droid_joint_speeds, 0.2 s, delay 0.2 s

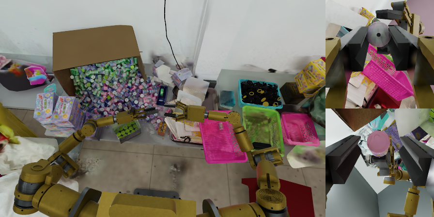R joints -54 56 72 -88 98 61 73, 511 -26 318, 17 96 -24, -62 -8 -78, 46. L joints 56 68 -57 -95 -84 28 5, 504 37 316, 33 -94 3, -75 -24 62, 23. Camera -6 -38 1243, 49 3 -87, 9 -100 2

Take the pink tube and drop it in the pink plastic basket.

[0.01, 0.06, -0.03, 0.03, -0.06, -0.03, 0.01, 0.96, 0.00, 0.00, 0.00, 0.00, 0.00, 0.00, 0.00, 1.00]
